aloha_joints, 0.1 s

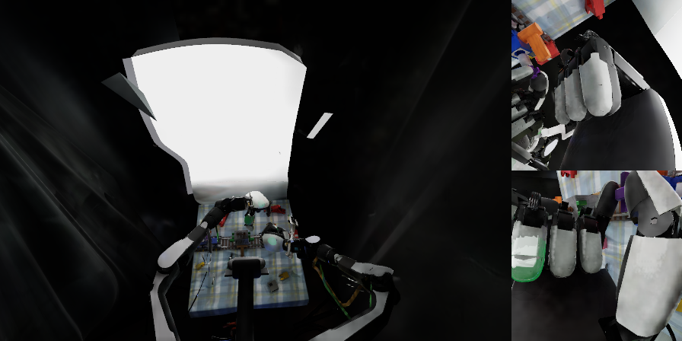R joints -33 -57 65 -74 34 -76, 498 -114 106, 46 -1 -89, 2 -100 2, 10, tips 53 95 62, 59 61 67, 27 85 -6, 44 78 -15, 57 75 -29. L joints 4 -101 109 -43 34 107, 538 -47 129, -52 -38 -77, 68 -73 -9, 89, tips 32 -132 74, 37 -16 84, 19 -77 4, 34 -75 -9, 48 -74 -22. Camera -47 -45 1183, 64 0 -77, -3 -100 -3
[0.076, -1.755, 1.911, -0.758, 0.586, 1.862, 0.94, 0.032, -0.132, 0.074, 0.037, -0.016, 0.084, 0.019, -0.077, 0.004, 0.034, -0.075, -0.009, 0.048, -0.074, -0.022, -0.572, -0.999, 1.143, -1.289, 0.596, -1.325, 0.11, 0.053, 0.095, 0.062, 0.059, 0.061, 0.067, 0.027, 0.085, -0.006, 0.044, 0.078, -0.015, 0.057, 0.075, -0.029]

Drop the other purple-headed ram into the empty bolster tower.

[0.076, -1.755, 1.911, -0.758, 0.586, 1.862, 1.00, 0.032, -0.131, 0.074, 0.037, -0.016, 0.084, 0.019, -0.077, 0.004, 0.034, -0.075, -0.009, 0.048, -0.074, -0.022, -0.573, -1.001, 1.146, -1.299, 0.604, -1.313, 0.00, 0.053, 0.096, 0.062, 0.059, 0.061, 0.067, 0.027, 0.085, -0.006, 0.044, 0.078, -0.015, 0.057, 0.075, -0.029]
